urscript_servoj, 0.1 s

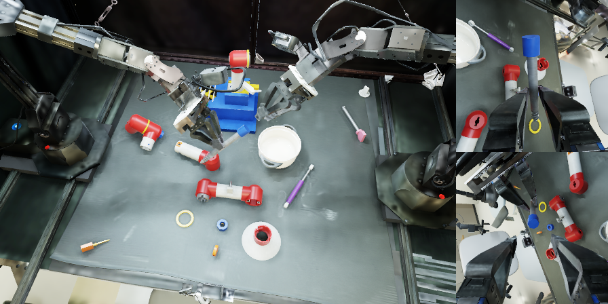R joints -19 -17 29 50 46 -1, -1 -63 262, -35 71 -61, 57 -36 -74, 46. L joints 7 -6 32 -57 30 36, -40 28 195, -36 -70 -61, -87 1 50, 12. Camera -426 -59 777, 53 9 -84, 15 -99 -2
servoj([-0.3306, -0.2934, 0.5001, 0.8801, 0.8115, -0.0092]) # right
rq_move(66) # right
servoj([0.1163, -0.1027, 0.5522, -0.9888, 0.5268, 0.6231]) # left
rq_move(206) # left

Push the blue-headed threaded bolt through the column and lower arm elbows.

rq_move(65) # right
servoj([0.1163, -0.1043, 0.5534, -0.9891, 0.5252, 0.6257]) # left
rq_move(255) # left
